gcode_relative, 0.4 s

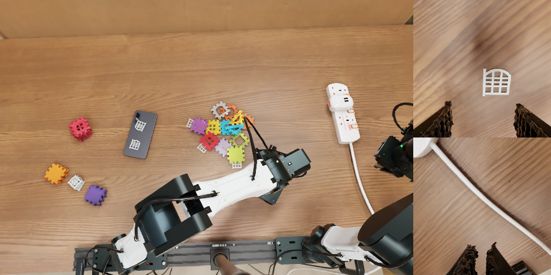R 202 -427 144, -2 1 -100, -67 -75 0, 5. L 169 -114 54, 1 -5 -100, -54 -84 3, 46. Camera 33 32 908, 33 0 -94, -4 -100 -1

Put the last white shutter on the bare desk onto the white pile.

T1 G91 G1 X0.0 Y0.0 Z0.0 A0.0 B0.0 C0.0 S4.9
T2 G91 G1 X-0.9 Y-8.0 Z-10.1 A0.0 B0.0 C0.0 S45.6
